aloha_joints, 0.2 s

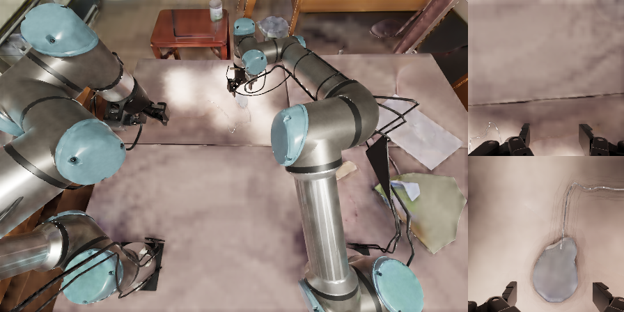R joints 106 -34 49 -104 -90 -13, 759 -4 55, 0 0 -100, -50 87 0, 88. L joints 54 -110 115 -105 -84 -30, 410 265 297, 21 -2 -98, 9 100 0, 61. Camera 80 12 756, 43 2 -90, 2 -100 -1
[0.938, -1.925, 2.008, -1.837, -1.463, -0.530, 0.70, 1.858, -0.594, 0.847, -1.819, -1.576, -0.229, 1.00]

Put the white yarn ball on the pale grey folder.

[0.938, -1.925, 2.008, -1.837, -1.463, -0.530, 0.70, 1.860, -0.579, 0.856, -1.843, -1.576, -0.227, 1.00]
